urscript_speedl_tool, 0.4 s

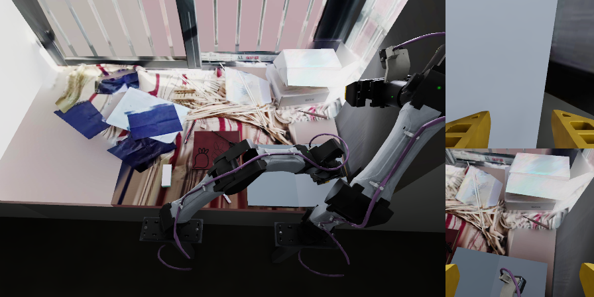R 377 486 471, -14 62 77, 99 1 17, 89. L 405 845 382, 70 71 2, 71 -70 4, 43. Camera 907, 0 86 51, 100 0 0

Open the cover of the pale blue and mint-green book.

speedl(in_tool([0.000, -0.003, -0.004, 0.00, 0.01, -0.01]), a=5) # right
rq_move(8) # right
speedl(in_tool([0.000, -0.005, -0.025, 0.00, 0.00, 0.00]), a=5) # left
rq_move(140) # left
